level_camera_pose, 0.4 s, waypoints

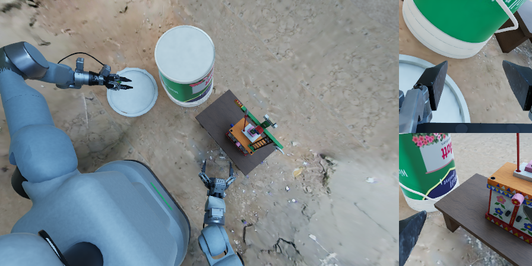R 77 859 7, 11 41 91, 99 1 -12, 100. L -354 1009 399, 88 46 3, 31 -53 -79, 60. Camera 1205, 0 99 14, 100 0 0
R519715252511541591599501488100 L411752350588546503531447421060

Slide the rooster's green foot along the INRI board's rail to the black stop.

R515722246509544589596521480101 L390776359562577516563463432060
